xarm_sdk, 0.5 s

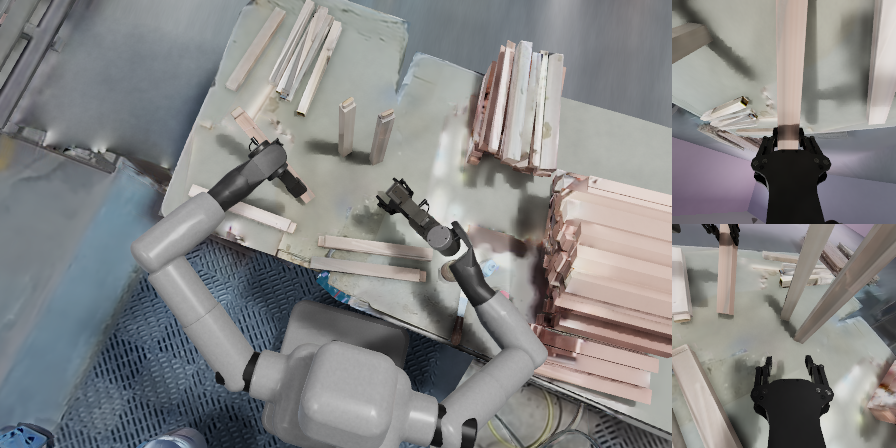R 544 7 116, 54 62 -56, 83 -49 27, 61. L 563 364 143, 40 24 -88, -78 60 -19, 36. Camera 125 50 1447, 21 5 -98, 26 -97 0
right.set_servo_cartesian([544.2, 6.7, 116.4, 154.5, -51.7, 80.2])
right.set_gripper_position(714)
left.set_servo_cartesian([562.9, 364.4, 143.2, -167.9, 25.3, -122.4])
left.set_gripper_position(419)

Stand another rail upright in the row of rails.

right.set_servo_cartesian([430.2, -14.6, 70.9, 166.4, -21.5, 87.4])
right.set_gripper_position(723)
left.set_servo_cartesian([639.6, 298.4, 208.9, -163.1, 55.5, -139.0])
left.set_gripper_position(0)
